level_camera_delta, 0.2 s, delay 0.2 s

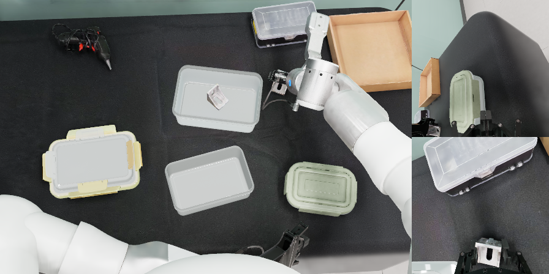R 183 1028 568, -9 85 52, 95 23 -20, 38. L 189 969 176, 69 54 48, -12 74 -66, 0. Camera 1055, 0 93 38, 100 0 0

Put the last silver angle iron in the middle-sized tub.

R494455491499498499462 L500500500500500500500
